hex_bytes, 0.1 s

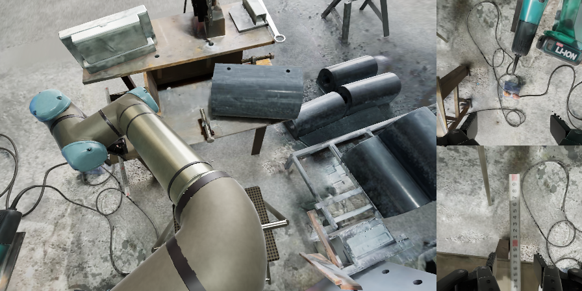R -386 680 297, 0 100 0, -93 0 -36, 48. L -683 399 172, -6 97 24, -97 0 -25, 87. Camera 730, -5 89 45, 100 5 0

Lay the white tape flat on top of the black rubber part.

80380485D800800800728800800800800800800017
